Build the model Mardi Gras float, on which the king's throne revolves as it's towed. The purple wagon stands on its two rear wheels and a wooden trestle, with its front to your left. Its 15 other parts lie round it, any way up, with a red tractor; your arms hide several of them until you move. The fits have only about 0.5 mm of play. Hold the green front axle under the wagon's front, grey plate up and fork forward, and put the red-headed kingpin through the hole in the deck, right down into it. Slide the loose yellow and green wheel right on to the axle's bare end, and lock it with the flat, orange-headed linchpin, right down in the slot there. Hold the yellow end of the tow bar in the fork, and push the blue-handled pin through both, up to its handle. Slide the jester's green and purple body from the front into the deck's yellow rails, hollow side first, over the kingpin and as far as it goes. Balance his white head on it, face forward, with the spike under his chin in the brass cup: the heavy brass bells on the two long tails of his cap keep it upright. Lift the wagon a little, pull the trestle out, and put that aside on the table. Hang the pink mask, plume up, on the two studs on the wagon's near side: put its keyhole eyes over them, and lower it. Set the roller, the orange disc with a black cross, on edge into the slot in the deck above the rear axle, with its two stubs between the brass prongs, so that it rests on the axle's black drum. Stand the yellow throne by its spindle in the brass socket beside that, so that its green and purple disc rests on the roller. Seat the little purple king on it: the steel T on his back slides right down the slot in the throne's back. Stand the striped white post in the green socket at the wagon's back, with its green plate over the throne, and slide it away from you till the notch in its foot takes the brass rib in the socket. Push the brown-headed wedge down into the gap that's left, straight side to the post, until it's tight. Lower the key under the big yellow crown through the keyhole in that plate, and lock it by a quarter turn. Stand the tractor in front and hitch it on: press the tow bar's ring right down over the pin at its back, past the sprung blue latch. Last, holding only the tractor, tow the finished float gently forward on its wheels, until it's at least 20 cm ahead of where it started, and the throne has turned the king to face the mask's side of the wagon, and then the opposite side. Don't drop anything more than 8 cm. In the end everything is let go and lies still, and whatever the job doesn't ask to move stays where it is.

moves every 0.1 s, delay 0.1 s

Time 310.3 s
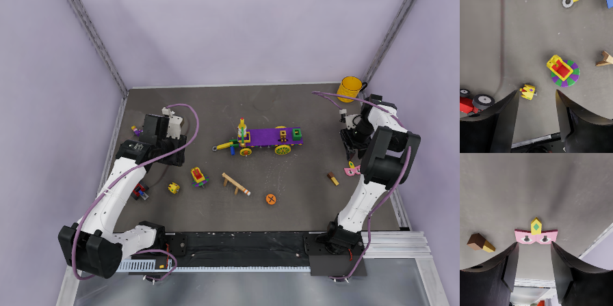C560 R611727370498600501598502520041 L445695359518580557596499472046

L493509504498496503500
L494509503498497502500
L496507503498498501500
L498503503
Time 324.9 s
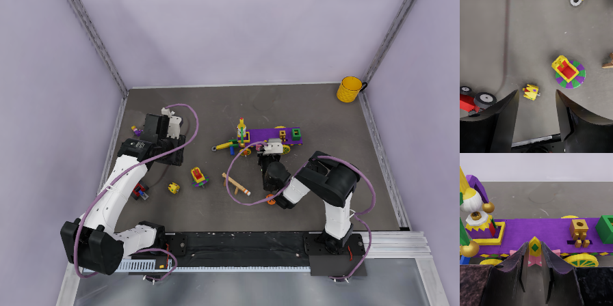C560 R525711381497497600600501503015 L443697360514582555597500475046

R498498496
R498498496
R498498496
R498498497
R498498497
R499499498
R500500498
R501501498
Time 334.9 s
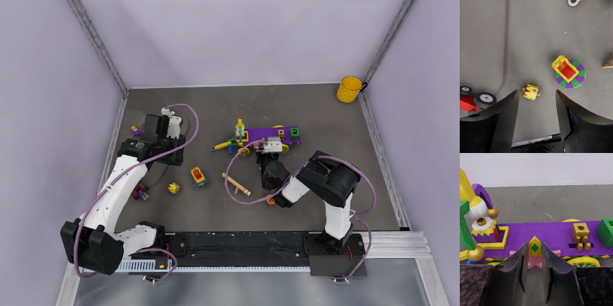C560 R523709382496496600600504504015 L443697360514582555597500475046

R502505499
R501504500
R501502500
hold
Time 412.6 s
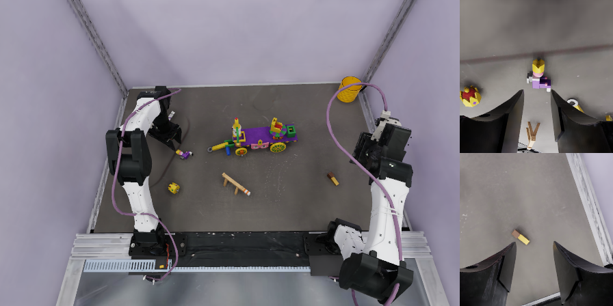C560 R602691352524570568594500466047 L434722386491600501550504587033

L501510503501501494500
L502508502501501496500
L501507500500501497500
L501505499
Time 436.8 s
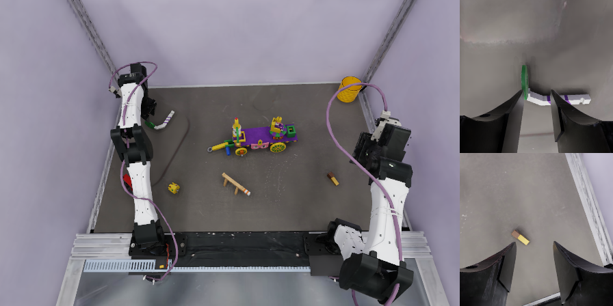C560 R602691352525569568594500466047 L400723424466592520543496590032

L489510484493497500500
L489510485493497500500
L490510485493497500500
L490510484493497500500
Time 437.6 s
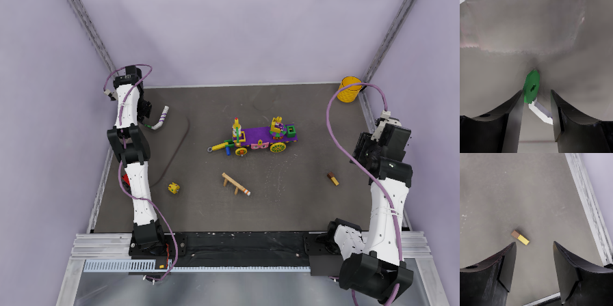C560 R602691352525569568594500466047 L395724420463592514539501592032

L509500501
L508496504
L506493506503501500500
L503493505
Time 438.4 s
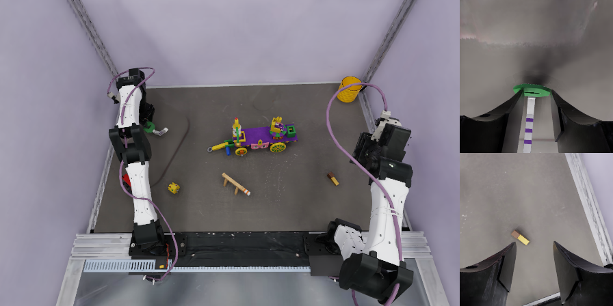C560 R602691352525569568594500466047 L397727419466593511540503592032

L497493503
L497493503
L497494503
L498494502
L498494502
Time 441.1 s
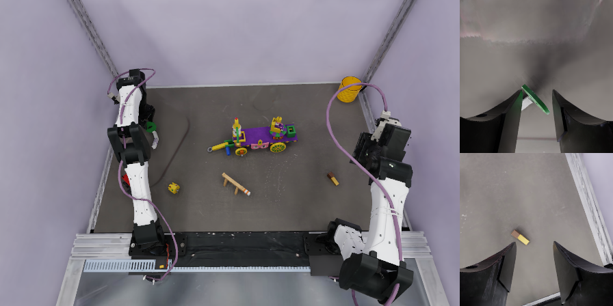C560 R602691352525570567594500466047 L398726417465593511541505591037

L521463500515516510500
L527471496516518511500
L530479493517519512500
L530492490516518511500
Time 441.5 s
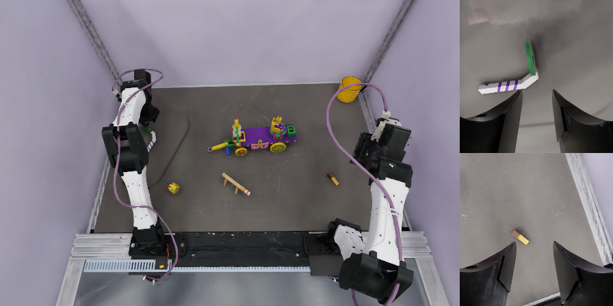C560 R602691352525570567594500466047 L404719412461590521551502586037

L528501490515516510500
L521507496513513508500
L515511499510510506500
L505510504507506504500
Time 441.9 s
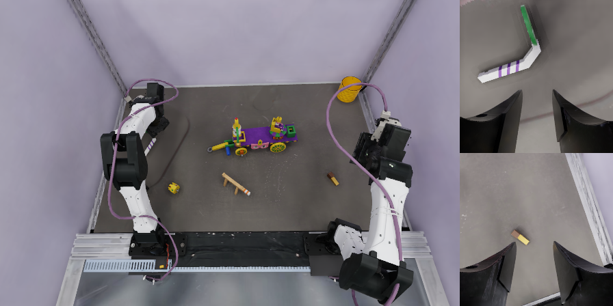C560 R602691352525570567594500466047 L414721402459584534565501576037

L498509504504503502500
L497502506503502502500
L497500505503501501500
L499501503
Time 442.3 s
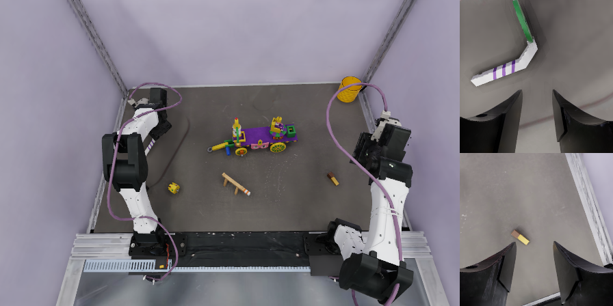C560 R602691352525570567594500466047 L415724402459583537567500574037

L498501503
L499501503
L499501502
L499501502
hold
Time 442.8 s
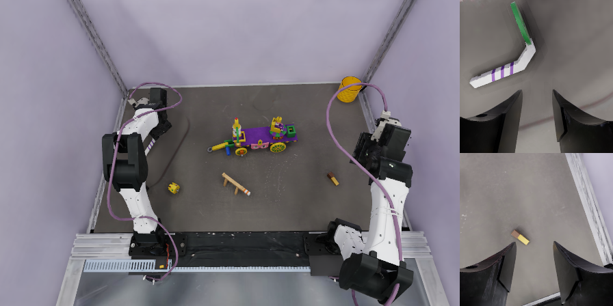C560 R602691352525570567594500466047 L415724403459582538568500574037

hold
hold
hold
hold
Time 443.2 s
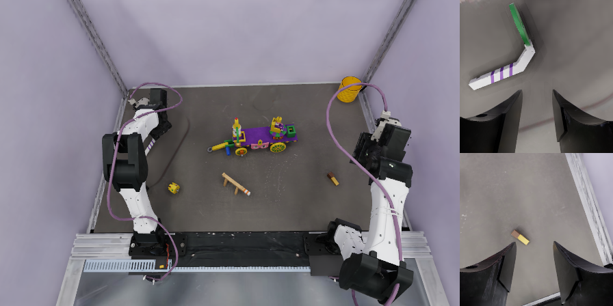C560 R602691352525570567594500466047 L414724403458582539568499573037

hold
L499495498499500500493
L499492496498500500493
L498486497497500500495
L498479497497500500500
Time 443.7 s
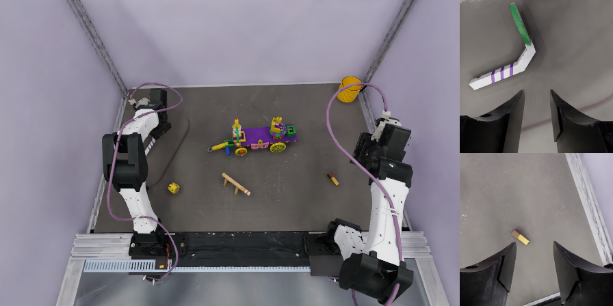C560 R602691352525570567594500466047 L414724403458582539568500573031

L497468500497500500500
L495462501
L493451501496498500500
L490445500495496500500
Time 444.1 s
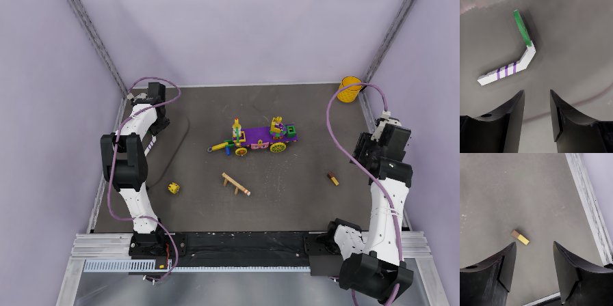C560 R602691352525570567594500466047 L414717404458583538568501573031

L482444510499489500500
L474455518501482500500
L465507519500474500500
L460551519501469499500
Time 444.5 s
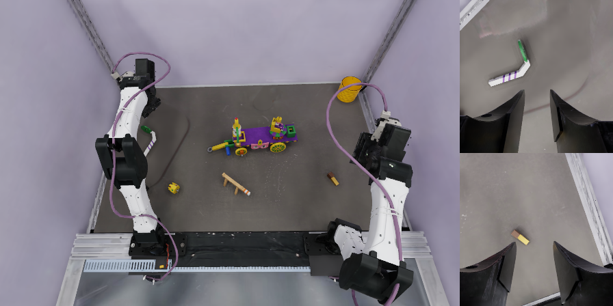C560 R602691352525570567594500466047 L409695412454578542562494578031

L468577504497474499500
L478578500498480499500
L487559500499487499500
L492541503501492500500
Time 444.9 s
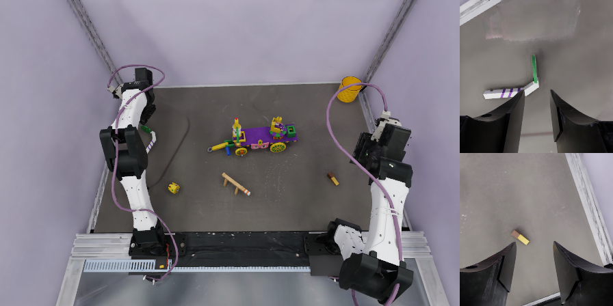C560 R602691352525570567594500466047 L400714412447580526543499590031

L492528505501494500500
L490526501499496500500
L491522499498496500500
L494519498497497500500
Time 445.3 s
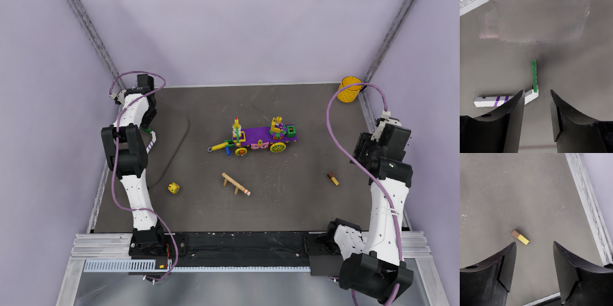C560 R602691352525570567594500466047 L398720413446580526540498592031

L496516498497498500500
L498514499497498500500
L498514499498498500500
L498514498497498500500
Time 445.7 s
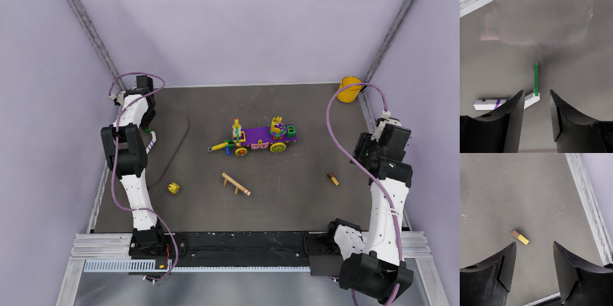C560 R602691352525570567594500466047 L397721413445580525539498592031

L498512499
L499507498
L499502499
L499497500
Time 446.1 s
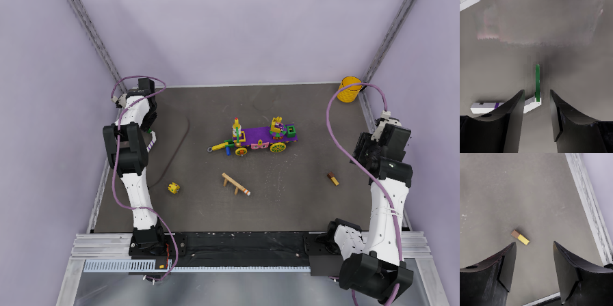C560 R602691352525570567594500466047 L397725412445581522538501592031

L499496500
L500496500
L500496500
L500496500
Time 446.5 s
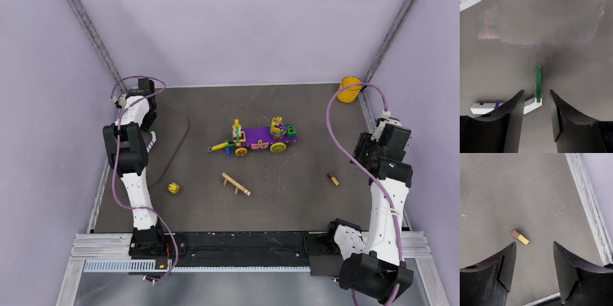C560 R602691352525570567594500466047 L397725412445581522537501593031

L500496501
L500496501
L500496502
L500498501
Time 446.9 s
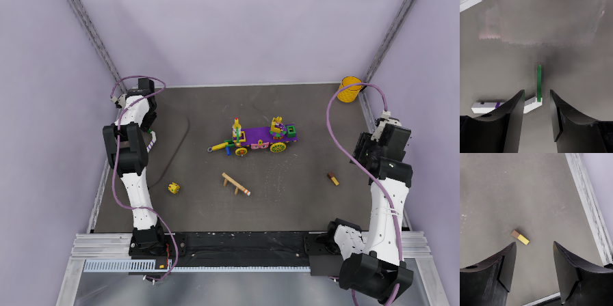C560 R602691352525570567594500466047 L397725412445581521537501593031

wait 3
L497502504502500501500
L493506507503500503500
L491510508503500502500
L489515508
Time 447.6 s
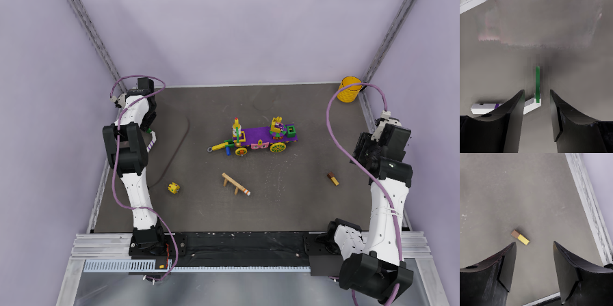C560 R602691352525570567594500466047 L396724413444580523537499593031

L489521505
L490526503
L492530500496501500500
L494530497495501500500
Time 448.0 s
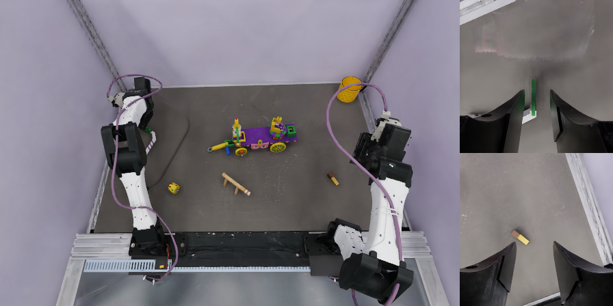C560 R602691352525570567594500466047 L393725415443578525536496593031

L497525496496501500500
L499519497497502500500
L500515497497502500500
L500514497497502500500
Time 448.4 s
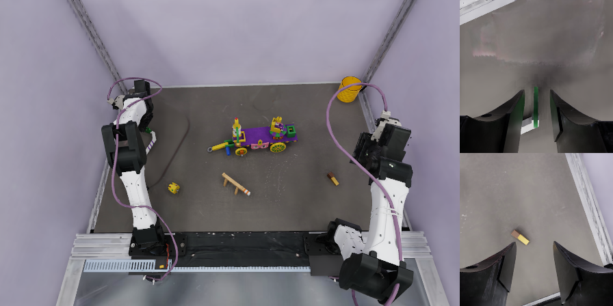C560 R602691352525570567594500466047 L391729415443579523535498594031

L501514497497502499500
L501514497497501499500
L501514497
L501512497
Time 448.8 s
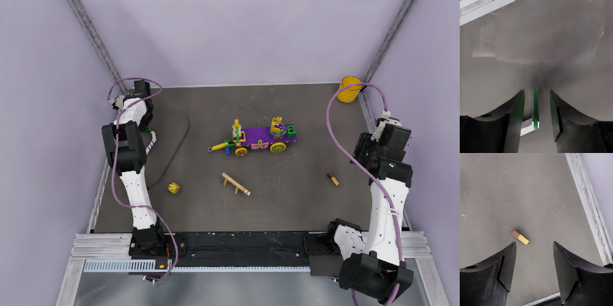C560 R602691352525570567594500466047 L391730415443579523536499593031

L501507498
hold
L501498502
L501498502
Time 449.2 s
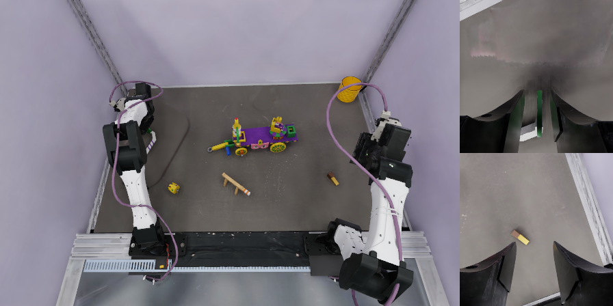C560 R602691352525570567594500466047 L391733414443579521536501593031

L501498502
L501498502
L501498502
L501498502
L501498501
L501498501
L500498501
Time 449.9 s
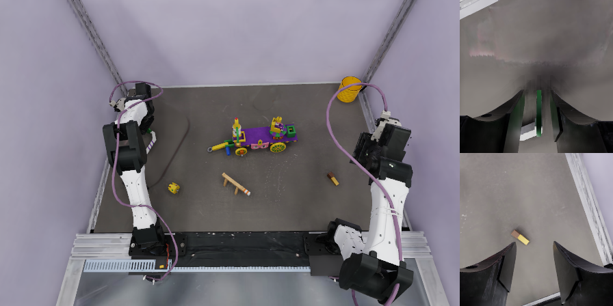C560 R602691352525570567594500466047 L391733414444580521536501593031

L500498501501500500469
L500498501501500501469
L500498501501500501479
L500498501
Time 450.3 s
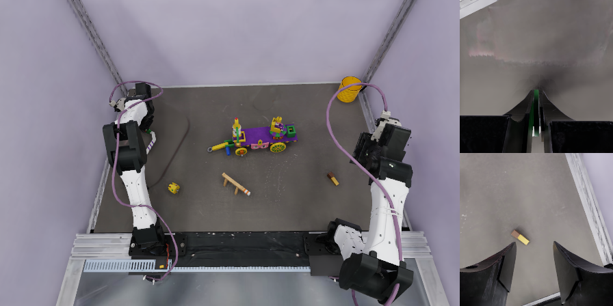C560 R602691352525570567594500466047 L391733414444580522537500593005

L500498499
L500498498
L500495496499500500496
L501492495
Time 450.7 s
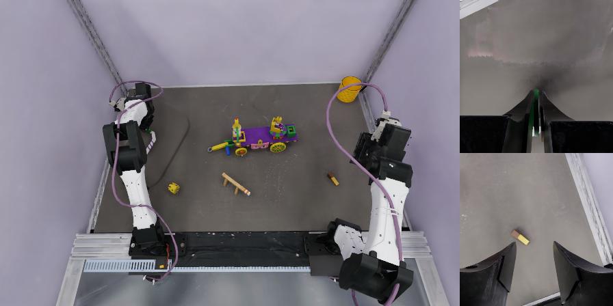C560 R602691352525570567594500466047 L391733415444580522537500593005

L506489492498497499496
L511487489498495498496
L519487483498491497496
L525487480499488497496
L538486473499483497496
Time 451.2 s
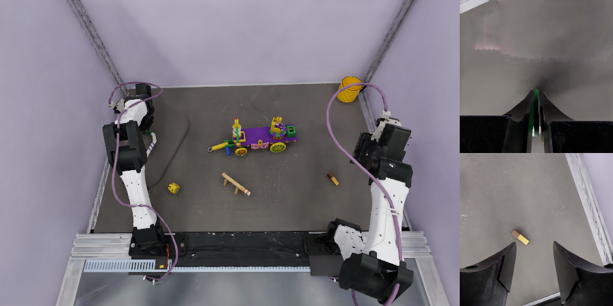C560 R602691352525570567594500466047 L393733412444581517532502595005

L548485467499480498496
L557482460499477500496
L561482454498474503496
L558484457499477505496
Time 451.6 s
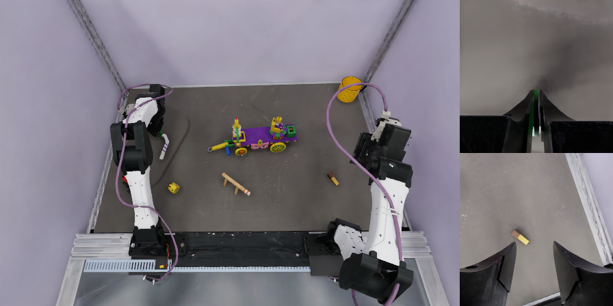C560 R602691352525570567594500466047 L408732406446584509517500599005

L552487462500480506496
L536494474501487506496
L523501483502491506496
L508506487499495505496
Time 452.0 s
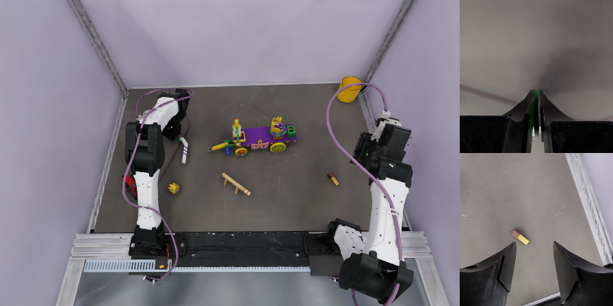C560 R602691352525570567594500466047 L426731400444583503503498600005

L500510486497498505496
L497508488496500505496
L497506489496500505496
L497502492497500504496
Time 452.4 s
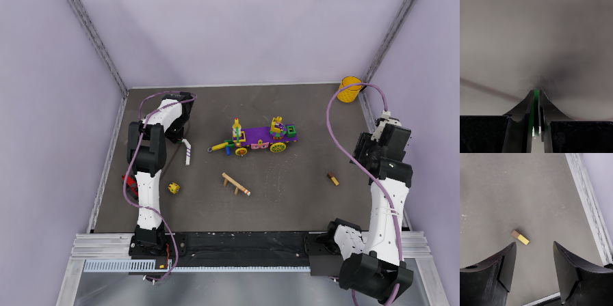C560 R602691352525570567594500466047 L427733398444583502500498600005

L498501493497500504496
L498501492497501504496
L498501492497501504496
L498502492497501504496
L499501493497500503496
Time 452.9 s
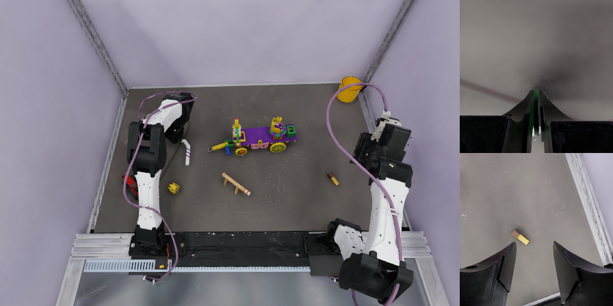C560 R602691352525570567594500466047 L427733398443582502500498600005

L499501494497500502496
L499501495
L499502496
L500502498
